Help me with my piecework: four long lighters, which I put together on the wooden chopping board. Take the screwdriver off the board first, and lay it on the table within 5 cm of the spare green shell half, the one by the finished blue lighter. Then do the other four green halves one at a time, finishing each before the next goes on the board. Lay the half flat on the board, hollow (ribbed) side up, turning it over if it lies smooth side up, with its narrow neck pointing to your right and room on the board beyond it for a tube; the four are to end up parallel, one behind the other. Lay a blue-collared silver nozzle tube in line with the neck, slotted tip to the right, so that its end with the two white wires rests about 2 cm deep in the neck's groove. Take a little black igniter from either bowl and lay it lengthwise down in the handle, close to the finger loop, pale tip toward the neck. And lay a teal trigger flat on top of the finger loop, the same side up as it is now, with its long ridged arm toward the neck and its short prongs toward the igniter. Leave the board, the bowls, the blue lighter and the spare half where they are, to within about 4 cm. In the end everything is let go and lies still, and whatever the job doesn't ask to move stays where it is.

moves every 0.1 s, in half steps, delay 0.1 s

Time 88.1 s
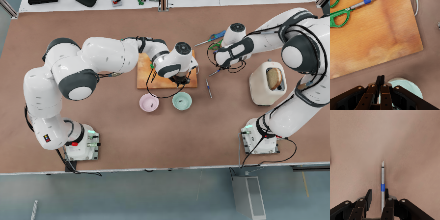C571 R588766413502600501553500415030e617614338 L518752377500600504598501480005e424628327

R496502489498508504500 L409490600491350496495
R496502489498506504500 L414492600491348496495
R496502489498506504500 L416496601491348496495
R498500490 L422504597494354495495
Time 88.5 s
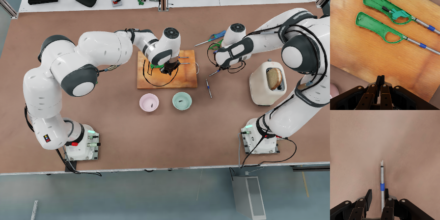C571 R588766413502600501551500414030e617614338 L505752396499600503583499556005e422628330

R499500493 L430512595494362495495
R502498496 L443528583493378496495
L456538574494392495495
L475556554493420496495
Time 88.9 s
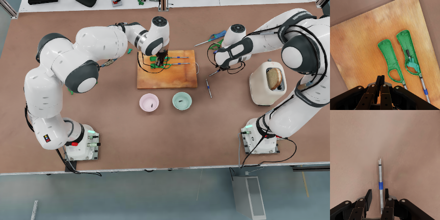C571 R588766412501600500549500413030e617614338 L494752410498600503534498594005e422629333

L487570538494444495495
L499568520494468495495
L506560510496482496495
L507538504496490496496
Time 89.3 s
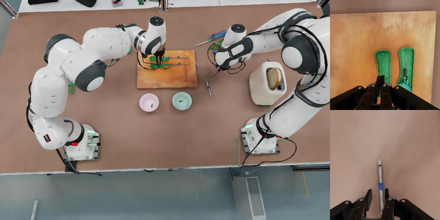C571 R588766412501600500549500413030e617614338 L489761418497600502500498600005e425634336

L508518502496494494495
L509506500496496494495
L507500499495496493495
L505500498495496493495
